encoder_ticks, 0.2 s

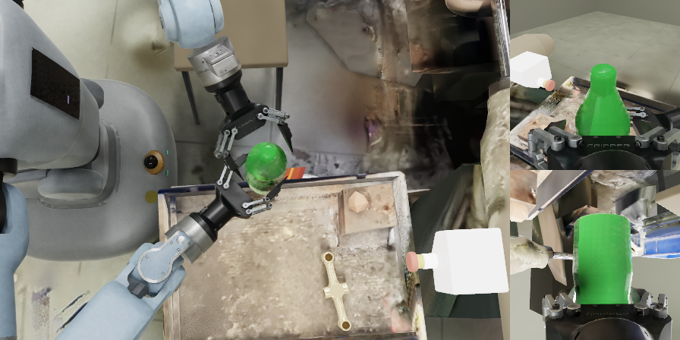R joints -115 -10 53 130 -108 -19 -9, 460 -118 721, 73 65 -18, -66 75 0, 79. L joints -51 -51 74 -119 -110 22 -17, 454 -133 784, 39 -74 -54, -88 -47 0, 104. Camera 421 -296 1656, 1 18 -98, 100 -5 0
745,1932,2656,3529,823,1829,1951,79,1466,1466,2893,697,797,2302,1854,104

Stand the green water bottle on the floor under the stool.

745,1932,2656,3529,823,1829,1951,38,1473,1456,2896,706,800,2298,1852,99
